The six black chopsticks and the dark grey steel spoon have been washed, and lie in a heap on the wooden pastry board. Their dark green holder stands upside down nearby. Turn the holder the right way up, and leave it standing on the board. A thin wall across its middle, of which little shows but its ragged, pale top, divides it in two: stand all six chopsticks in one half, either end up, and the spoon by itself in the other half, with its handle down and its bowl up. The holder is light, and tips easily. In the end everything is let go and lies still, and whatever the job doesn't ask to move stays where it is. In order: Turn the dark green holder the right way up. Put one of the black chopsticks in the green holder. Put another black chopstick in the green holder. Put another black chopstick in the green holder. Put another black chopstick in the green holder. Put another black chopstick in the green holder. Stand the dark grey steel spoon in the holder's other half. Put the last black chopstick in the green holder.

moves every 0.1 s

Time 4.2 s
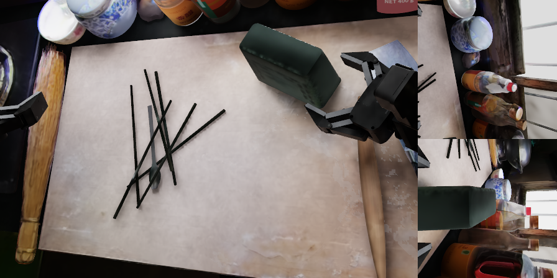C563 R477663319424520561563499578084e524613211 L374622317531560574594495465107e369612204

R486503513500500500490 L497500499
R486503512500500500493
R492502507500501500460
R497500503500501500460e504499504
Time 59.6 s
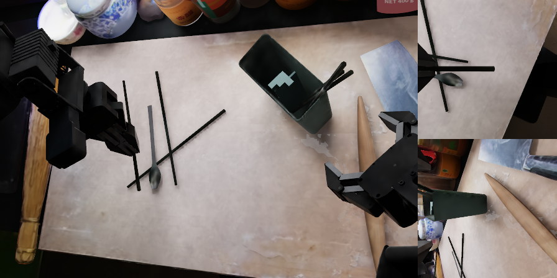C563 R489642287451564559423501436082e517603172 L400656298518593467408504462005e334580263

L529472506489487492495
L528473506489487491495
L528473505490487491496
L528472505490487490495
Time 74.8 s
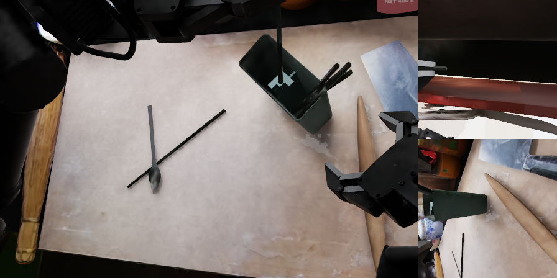C563 R489642287451564559423501436082e517603172 L480590311599511491492494400004e367606260

L520516496
L507522497
L499531499
L498529498
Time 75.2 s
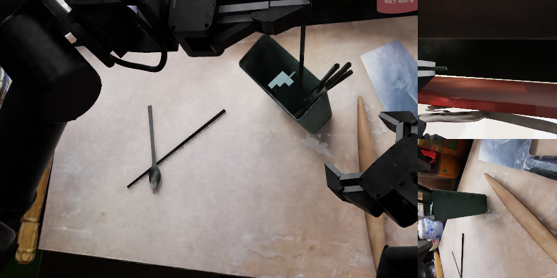C563 R489642287451564559423501436082e517603172 L483597310599511491491495400004e369607258

L497529498
L496533499
L497527499
L497524499
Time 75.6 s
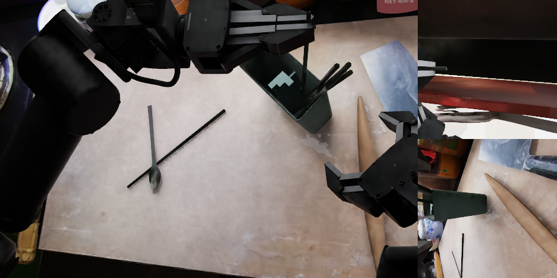C563 R489642287451564559423501436082e517603172 L482609310599511491491494401004e369609254

L497524499
L498523499
L499518499
L499515499
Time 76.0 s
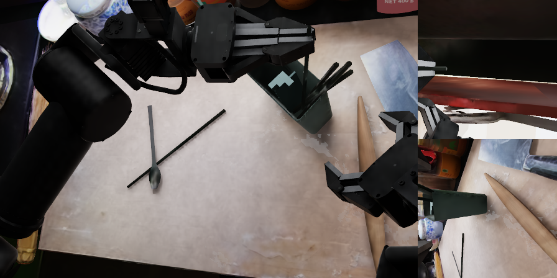C563 R489642287451564559423501436082e517603172 L481617310599511491492494401004e369610253

L499515498
L500511498
L500509499
L500508499
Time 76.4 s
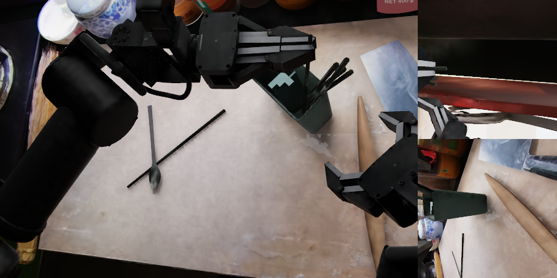C563 R489642287451564559423501436082e517603172 L481620310599511491492494401004e369610252

L500507499
L500506499
L500506499
L500506499
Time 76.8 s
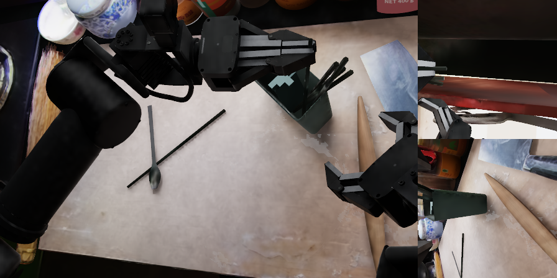C563 R489642287451564559423501436082e517603172 L480623310599511491492494401004e370610251

L500504499e498498504
L501503499499501500516e497497505
L499503500500501500516
L499501501500500500513
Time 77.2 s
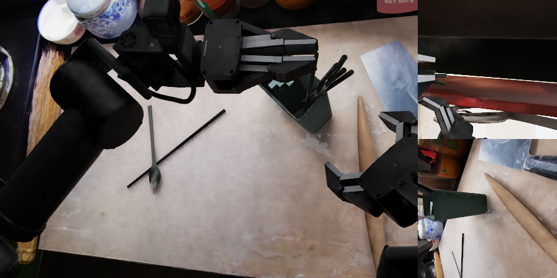C563 R489642287451564559423501436082e517603172 L481624310599511490491493401016e369610252

hold
hold
hold
L488496501
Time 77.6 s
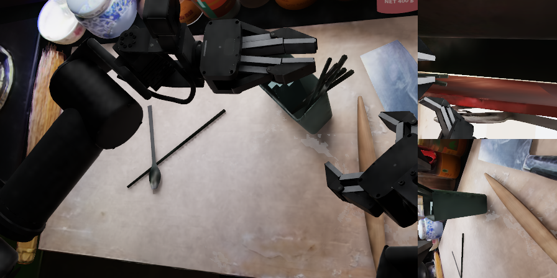C563 R489642287451564559423501436082e517603172 L480624310599511490491493401020e368610252

L475492502
L465497501501503503500
L463502497501506506500
L465503497501506507500
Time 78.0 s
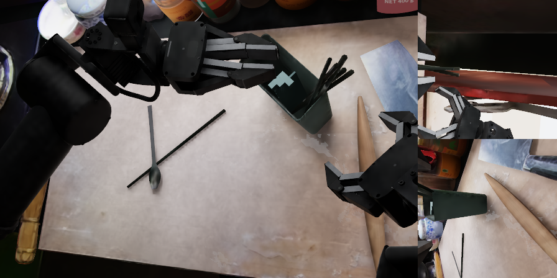C563 R489642287451564559423501436082e517603172 L467623309598516485485493401020e359606252

L466506495502509509505
L467511491503512512505
L480507495503507508500
L480507494503508508500e491493503
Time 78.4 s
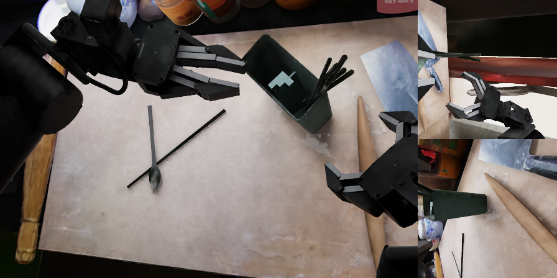C563 R489642287451564559423501436082e517603172 L457626307593527475475494403024e353602255

L473512489504512511500e489491505
L480506496503507507500
L480506495504507507506
L473511489505512510506
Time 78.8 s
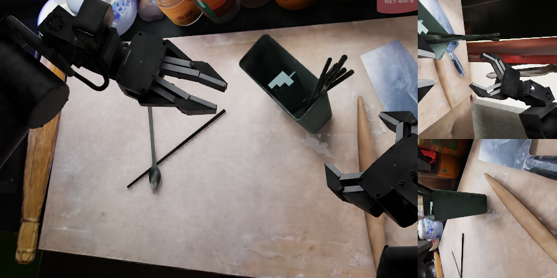C563 R489642287451564559423501436082e517603172 L448630303585539464463494407026e349599256

L480508494504508507500
L481508495504507507500
L473513490506511511500
L468515490508513512505
